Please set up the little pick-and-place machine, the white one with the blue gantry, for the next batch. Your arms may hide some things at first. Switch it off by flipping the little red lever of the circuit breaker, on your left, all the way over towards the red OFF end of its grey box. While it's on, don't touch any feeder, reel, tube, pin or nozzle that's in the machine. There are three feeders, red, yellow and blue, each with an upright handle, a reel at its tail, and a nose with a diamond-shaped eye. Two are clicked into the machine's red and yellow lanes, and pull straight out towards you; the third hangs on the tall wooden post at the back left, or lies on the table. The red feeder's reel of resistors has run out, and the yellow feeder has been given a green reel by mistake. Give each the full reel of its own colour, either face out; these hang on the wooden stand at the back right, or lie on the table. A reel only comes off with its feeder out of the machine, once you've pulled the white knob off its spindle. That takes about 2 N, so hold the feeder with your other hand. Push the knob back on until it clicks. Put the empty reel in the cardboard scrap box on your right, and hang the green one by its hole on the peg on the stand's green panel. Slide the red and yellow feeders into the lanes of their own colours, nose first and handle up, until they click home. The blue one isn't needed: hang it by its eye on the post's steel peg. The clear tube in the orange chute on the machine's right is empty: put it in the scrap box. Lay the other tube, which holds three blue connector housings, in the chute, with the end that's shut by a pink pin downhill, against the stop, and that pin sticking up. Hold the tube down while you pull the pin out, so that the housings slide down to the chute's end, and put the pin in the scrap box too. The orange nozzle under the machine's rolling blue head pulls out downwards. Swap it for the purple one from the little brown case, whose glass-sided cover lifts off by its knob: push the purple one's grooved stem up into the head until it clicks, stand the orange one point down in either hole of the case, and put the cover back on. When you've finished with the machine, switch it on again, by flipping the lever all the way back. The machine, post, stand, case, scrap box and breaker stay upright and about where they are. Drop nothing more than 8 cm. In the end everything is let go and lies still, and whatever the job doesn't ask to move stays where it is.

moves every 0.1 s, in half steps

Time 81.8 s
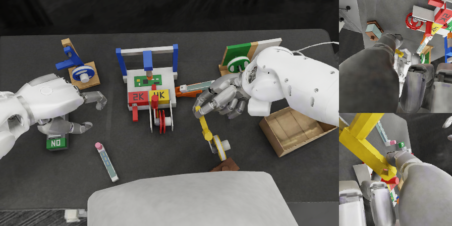C568 R520675323433541438498415447018e597600276 L455649312532594511541476588032e384590225

R510524507544446471490 L381524511499462486500
R510526507544446471490 L395522510499468488500
R510530505544448471490 L417518510499476490500
R508532505546448471490 L433514507498482494500
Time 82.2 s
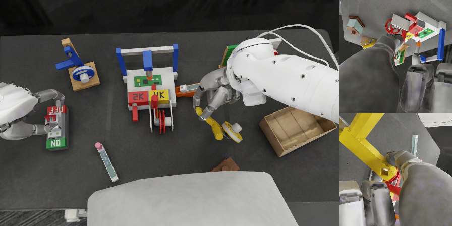C568 R522681324473574439509439422018e590596279 L433654315537591518519474595032e383590215

R510536505546450471490 L456508505498490496500
R510538503546450471490 L474506502500496498500
R512542503548450474490 L488504501
R512544503548452476490
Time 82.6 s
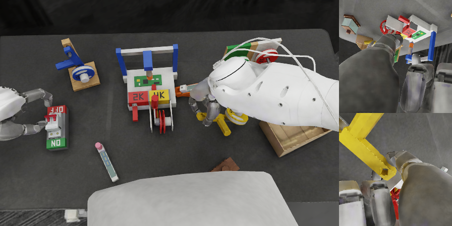C568 R525690325511594468531466411018e586592281 L428655315538591519515474595033e383590214

R512544501542458477490
R510542503536462481490
R506538500529470486490
R504532498523476490490
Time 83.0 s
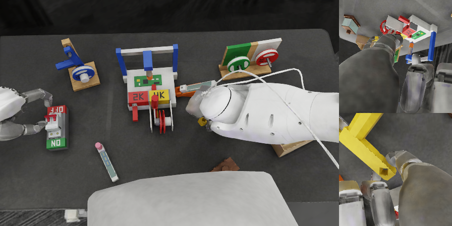C568 R527699326528596498551483416018e583592282 L428655315538591519515474595033e383590214

R502532500513484493490
R500532500506492498490
R500530500
R500528500
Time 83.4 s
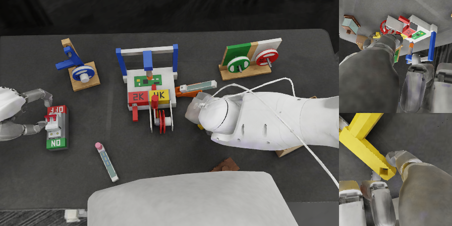C568 R527705326530595504556486418018e580595283 L428655315538591519515474595033e383590214

R498522500
R498516500
R500508500500500500520
R500502500500500500520
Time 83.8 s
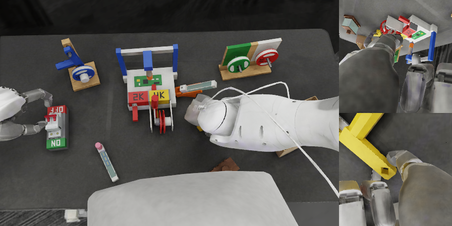C568 R527708326530595504556486418020e579597283 L428655315538591519515474595033e383590214

R500500500500500500512
hold
hold
hold
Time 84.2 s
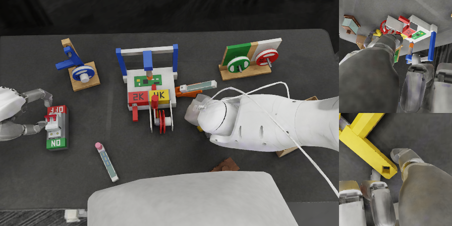C568 R527708326530595504556486418032e580597283 L428655315538591519515474595033e383590215

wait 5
R496488500 L514504505
R492474499 L525508508500502502500
R488462499500502502500 L549516518500506506500
R488454501 L566524525499508510500
